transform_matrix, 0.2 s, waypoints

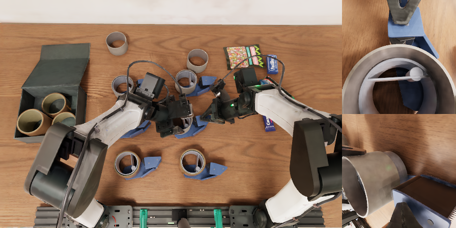R 314 -81 64, -2 72 -70, 3 -70 -72, 0. L 306 2 63, 4 -64 -76, -99 -12 5, 80. Camera 77 38 777, 33 -1 -94, -1 -100 1
right matrix: 0.999 0.026 -0.021 0.314 0.033 -0.697 0.717 -0.081 0.004 -0.717 -0.697 0.064; gripper: 0.000
left matrix: 0.123 -0.992 0.039 0.306 -0.755 -0.119 -0.645 0.002 0.644 0.050 -0.763 0.063; gripper: 0.080

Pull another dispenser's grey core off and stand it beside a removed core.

right matrix: 0.999 0.004 -0.044 0.305 0.033 -0.729 0.683 -0.085 -0.030 -0.684 -0.729 0.051
left matrix: 0.094 -0.994 0.056 0.314 -0.736 -0.107 -0.668 -0.002 0.670 0.022 -0.742 0.111; gripper: 0.063
